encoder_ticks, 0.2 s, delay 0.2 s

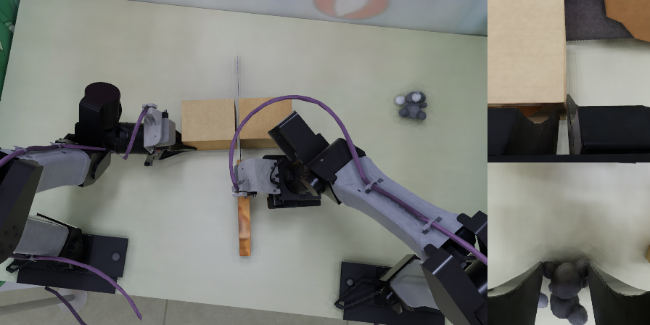R joints 47 89 48 -38 -16 -53, 168 -103 21, -7 32 -94, 98 20 0, 45. L joints -15 90 18 34 62 35, 225 105 34, 13 -95 -29, -99 -14 0, 6. Camera 11 -20 978, 20 2 -98, 11 -99 0
2582,3057,2596,1611,1867,1444,45,1882,3075,2253,2437,2755,2441,6

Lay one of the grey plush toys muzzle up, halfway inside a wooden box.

2573,3040,2616,1579,1858,1443,29,1879,3078,2246,2458,2750,2418,40
